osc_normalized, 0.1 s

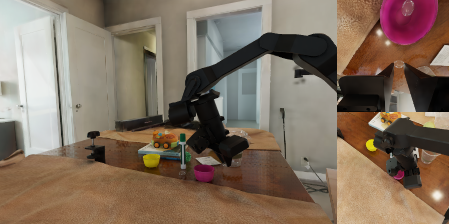R 371 21 48, -22 -30 -93, 80 -60 0, 14. Camera 189 541 239, 59 -80 -8, -80 -59 -3

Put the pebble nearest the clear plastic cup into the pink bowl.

[0.032, 0.040, 0.013, 0.043, -0.070, -0.104, 1.00]
